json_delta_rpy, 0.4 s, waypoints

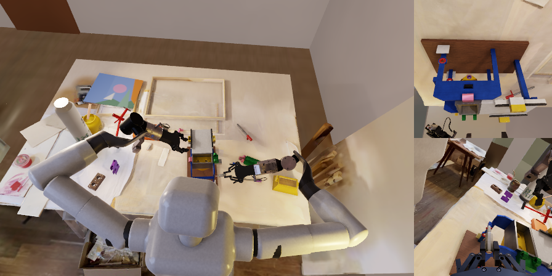R 295 -116 184, -14 96 -26, 86 25 44, 11. L 404 74 229, 14 -72 -68, 98 18 1, 48. Camera -195 -36 1152, 57 1 -82, 6 -100 3

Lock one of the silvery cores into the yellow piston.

{"right": {"position": {"x": -13.2, "y": 79.2, "z": 21.1}, "rotation": {"roll": -20.4, "pitch": -18.3, "yaw": 23.5}, "grip": 0.00}, "left": {"position": {"x": 0.2, "y": 0.1, "z": 0.2}, "rotation": {"roll": 0.1, "pitch": 0.0, "yaw": 0.1}, "grip": 0.67}}
